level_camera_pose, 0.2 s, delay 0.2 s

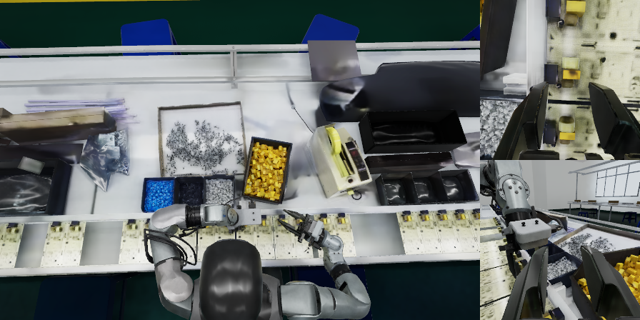R 147 872 134, -87 -18 47, 47 1 88, 28. L 21 978 131, 36 93 2, 5 0 -100, 35. Camera 1079, 1 94 34, 100 -1 0
R537718284413482547547501588028 L505744283536593502505500400035

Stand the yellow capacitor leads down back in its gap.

R537718284413482547547501588029 L497733281550587500503498400037
